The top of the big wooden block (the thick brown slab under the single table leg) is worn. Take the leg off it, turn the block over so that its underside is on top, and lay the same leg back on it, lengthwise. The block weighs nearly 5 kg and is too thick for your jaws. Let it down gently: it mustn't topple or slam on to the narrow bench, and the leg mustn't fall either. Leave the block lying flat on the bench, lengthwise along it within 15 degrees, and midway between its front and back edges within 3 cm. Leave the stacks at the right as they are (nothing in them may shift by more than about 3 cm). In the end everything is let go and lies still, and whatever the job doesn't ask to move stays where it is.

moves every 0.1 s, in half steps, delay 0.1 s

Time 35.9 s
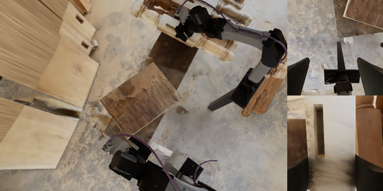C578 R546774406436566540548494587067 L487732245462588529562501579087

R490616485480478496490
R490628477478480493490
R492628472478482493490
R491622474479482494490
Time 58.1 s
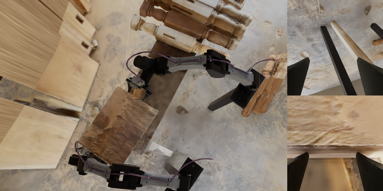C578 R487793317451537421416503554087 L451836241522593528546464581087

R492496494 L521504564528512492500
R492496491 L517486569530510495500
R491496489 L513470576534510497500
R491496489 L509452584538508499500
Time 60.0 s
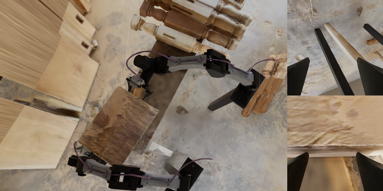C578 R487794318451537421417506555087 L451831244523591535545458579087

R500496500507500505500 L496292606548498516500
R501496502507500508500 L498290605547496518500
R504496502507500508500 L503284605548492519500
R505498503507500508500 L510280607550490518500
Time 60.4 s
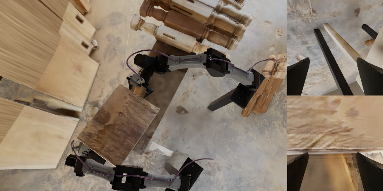C578 R488795320451537421417507555087 L450820245519592535546460579085

R508496503507500508500 L518276613553490515500
R510492505507500508500 L525276618554488514500
R516482515507498508500 L530276627560488514500
R521472527506498510500 L537274635563490512500
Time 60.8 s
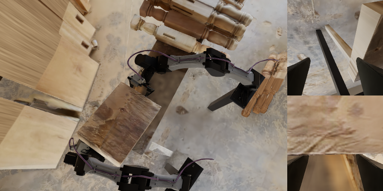C578 R490798321451538422417507555087 L451807248512593534546464581084

R534458555505498512500 L552262650576494509500
R546448582505500512500 L570252664590496507500
R548416593503502516500 L575262665595500500500
R545394596503502521500 L575274657595506497500
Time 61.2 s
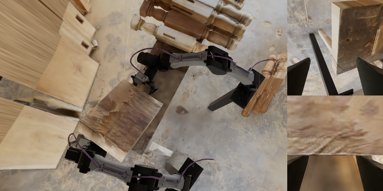C578 R496797327453538420417511554087 L455789258506589545543457579084

R541358573500502524500 L577298648587512491500
R540334550495500525500 L582324638578518486500
R540322537492498525500 L583348634567522482500
R541322533490498522500 L581358631561522482500
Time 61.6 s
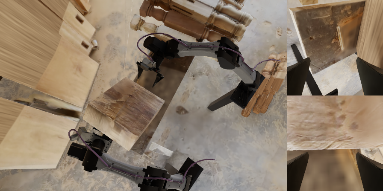C578 R502776334451531419416507554087 L462774271510577563544440567085

R521338519493502519500 L590350636567524480500
R500346503497504518500 L601344640577526479500
R483360475500504513500 L591370622564524479500
R472374455501504510500 L579402598548522480500
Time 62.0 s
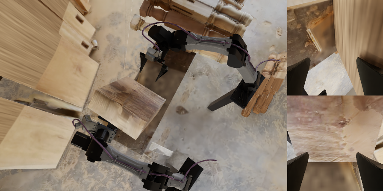C578 R502756335449524417416505553087 L470762286519564574546427551085

R470406447502504506500 L565444576531518478500
R468440456504508502500 L549474563520516477500
R472480482503510497500 L533504548509512479500
R472508501503512495500 L518530537498508483500
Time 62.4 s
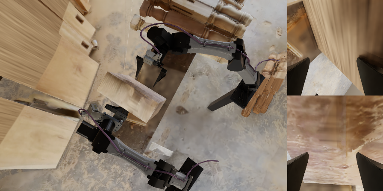C578 R499740322451521415413500550087 L479755295528556578547421540086

R477522517503514495500 L512546535496504483500
R484520524505512496500 L506554534494504481500
R497520524504508499500 L508552540496504480500
R506522529506504500500 L512550548499504480500
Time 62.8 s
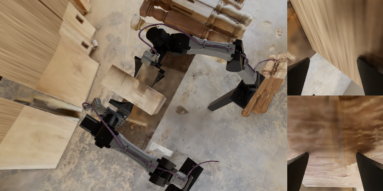C578 R498741323450522416415502552087 L482755299531556577546420539087

R513524528 L519542552500504482500
R520522523504498502500 L523540551499506480500
R522520513504496505500 L523542546496504480500
R524516503507494508500 L517542541496504480500
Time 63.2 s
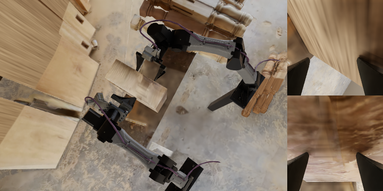C578 R500743330449521416415505553087 L485754305533554577547420536086

R526516496505492509500 L508544530496502483500
R529516491505490509500 L500544521496500483500
R530518522507498505500 L492546515495500485500
R529520552509508498500 L489546512495500485500
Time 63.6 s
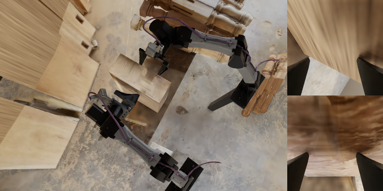C578 R503745335449521416415504553087 L487754307535554577546419536087

R520512538508506501500 L488546510497500487500
R509502532508506506500 L488546510497500487500
R504496529508506509500 L489542509495500488500
R505496527508506506500 L494530505496500493500
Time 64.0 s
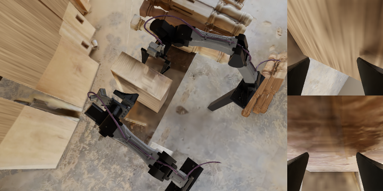C578 R505747335450523416415506552087 L487758308537553576543417537087

R505496527508506506500 L494514502
R505496527508506506500
R504494523505506506500
R505494515505506503500
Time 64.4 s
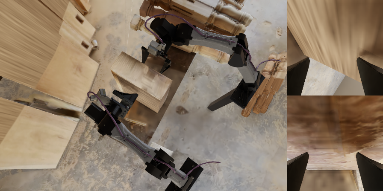C578 R505748338449523417416504553087 L486760308538553576541417538087

R504492505
R502488499
R502490499
hold
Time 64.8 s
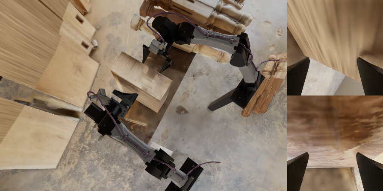C578 R506746339447524419416501555087 L486759309538553576541417537087

R499504498
R499506498
R500504497
hold
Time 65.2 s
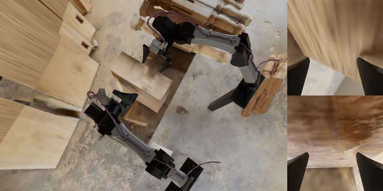C578 R506747339447524419417501555087 L486759309538553576541417537087

hold
hold
hold
R497512500 L497502490499496498500
R496524501 L493502480500494497500
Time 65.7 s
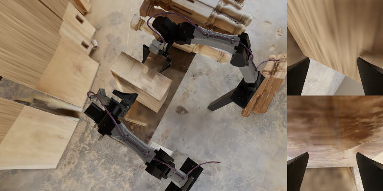C578 R505747339447524419417501555087 L486759309538553576542417537087

R493560504 L488502449498486494500
R490590506499498496500 L482500421497480490500
R488616508499498493500 L473488389498472491500
R481638508501498492500 L470472376500468494500
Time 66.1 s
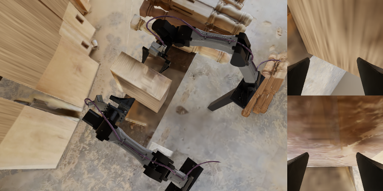C578 R504755340446524419416498555087 L481763299533553578533416543087

R478664511500498487500 L472468369502466496500
R479678510498498486500 L474474369500468494500
R482664507501498489500 L477482369499468493500
R487646506499498490500 L479486371499470493500
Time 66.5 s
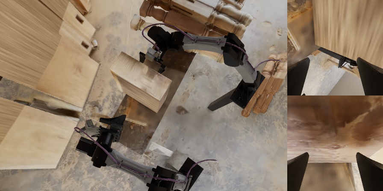C578 R501775341447526419416499554087 L472761278517553583520416550087

R490614501499500493500 L480486369500470494500
R495596497499500493500 L480486372500470497500
R500578494497500490500 L484486387500474497500
R502568493497500490500 L490486403500478497500
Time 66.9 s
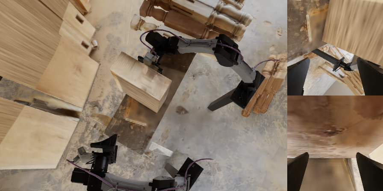C578 R499785342447526419416496554087 L465760256504554584504416554087

R503560495495500488500 L498486433501486502500
R505556493495500485500 L499486453501492504500
R505554493495500485500 L506486476
R505552493497500487500 L506486489
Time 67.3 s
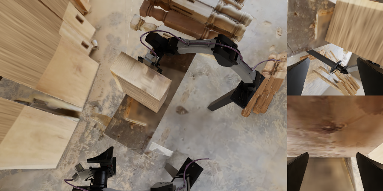C578 R499786342446526420416496555087 L464760247498554584498416554087

R505550493495498488500 L506486495
R505550493495498488500 L507488496
R503540495497498490500 L507488496
R500516494 L507488496
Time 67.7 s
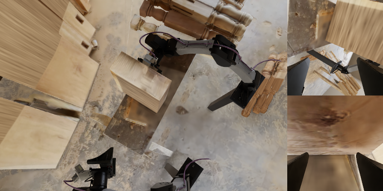C578 R500793341448528419416503555087 L464760247498554584499416554087

R495494497 L507488496
R492486499502500506500 L506490498
R493486501 L504490499
R494488502 L504490499
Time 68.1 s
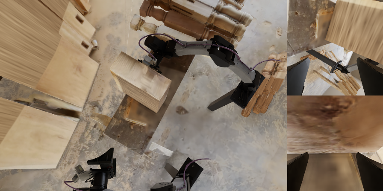C578 R500794341449528419416503554087 L464760247498553585499415553087

R497488503 L504492499
R497490503 L503496500
R497490503
R497490503
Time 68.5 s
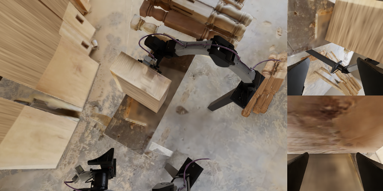C578 R500794341448528419416503554087 L464758247498553585501415553087

R498490501
R498492501
R498492501
R498492501
R500492500
R500492500
R500492500
R500492500
R500492500
R500492500
R500494500
R500496500
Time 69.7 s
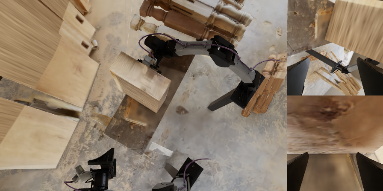C578 R499793341448528419416502554087 L465758247498553585500415553087

hold
hold
hold
R495504491
R487508479
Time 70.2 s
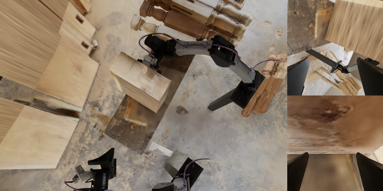C578 R499792341448527419416501555087 L465759247498553585500415553087

R490504458497492500500
R499504443494486500500
R503502436491480502500
R511500427490474503500
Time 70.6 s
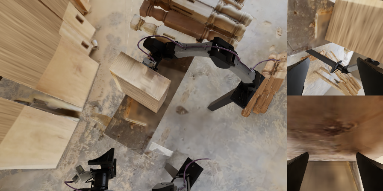C578 R497791337449527419415499553087 L465759247498553585500415553087

R514496406488468508500
R519492387486460512500
R514494369487454519500
R507496352490448525500
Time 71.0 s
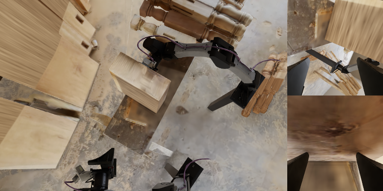C578 R497791337449527418415498552087 L465759247498553585500415553087

R508498356490450522500
R508502343491446523500
R514506351489450518500
R513512346489448520500
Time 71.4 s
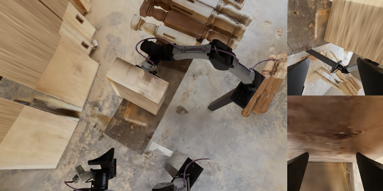C578 R494788331453526415411487545087 L465759247498553585500415553087

R518518358486454515500
R518522350487450516500
R523524361488454510500
R522528354489450515500
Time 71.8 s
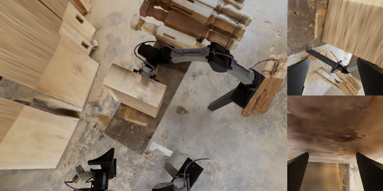C578 R492787326457524413410479538087 L465759247498553585500415553087

R526530359488454510500
R525532352489452515500
R528534357488454510500
R530534363487458506500
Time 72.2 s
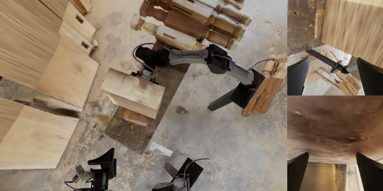C578 R490786322460524411410472533087 L465759247498553585500415553087

R528536352488456510500
R532538359487458506500
R533540364487460503500
R528542357490462501500
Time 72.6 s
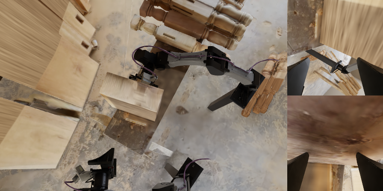C578 R489786319462523410410467529087 L465759247498553585500415553087

R529544362489462499500
R531544368489464496500
R529546365490466498500
R531548358490466495500
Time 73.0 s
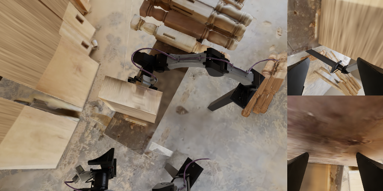C578 R488785316463522410411464527087 L465759247498553585500415553087

R532548359491468492500
R534550368491468489500
R537552362490468488500
R536552367490470488500
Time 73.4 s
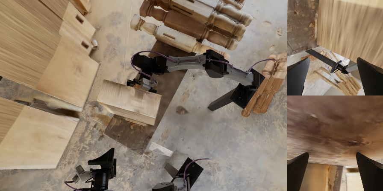C578 R487785312464522409411462526087 L465759247498553585500415553087

R537554371488470486500
R540556363488470484500
R541556370490470482500
R542558374490470482500
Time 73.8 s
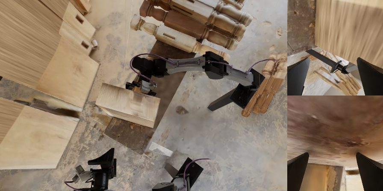C578 R486784308464521409411461526087 L465759247498553585500415553087

R543558363490470482500
R543558363490470482500
R544560367490470482500
R545560374491470484500
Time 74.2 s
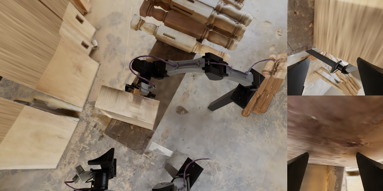C578 R485784306464521409411462526087 L465759247498553585500415553087

R546560379491470484500
R545560372491470484500
R545562372491470484500
R545562372491470484500
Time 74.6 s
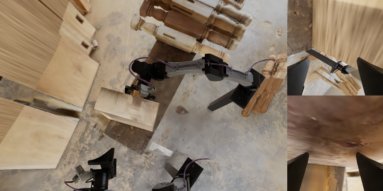C578 R485784304465520409411462526087 L465759247498553585500415553087

R545562374491470484500
R545562377491470484500
R545562377493470482500
R545564380494470484500
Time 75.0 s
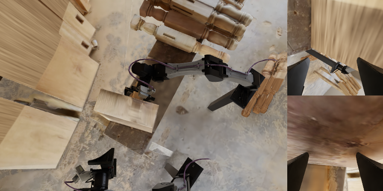C578 R484784302465520409411463526087 L465759247498553585500415553087

R544562373493470482500
R544562373493470485500
R546564376493470485500
R545564377493470485500
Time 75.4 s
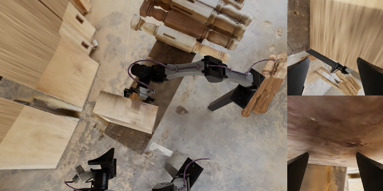C578 R484784301465520409411463526087 L465759247498553585500415553087

R546564379493470485500
R545564380493470485500
R546564373494470484500
R545564374494470484500
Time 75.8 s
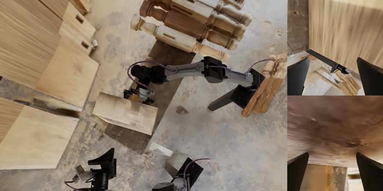C578 R484784299465520408411463526087 L465759247498553585500415553087

R545564377494470484500
R546564379494472484500
R546564379493472485500
R547566380493472485500
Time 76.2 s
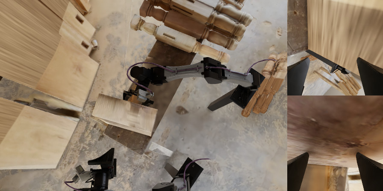C578 R483783298466520408410464526087 L465759247498553585500415553087

R547566383494472484500
R547566383494472484500
R548566377494472484500
R546566379494472484500
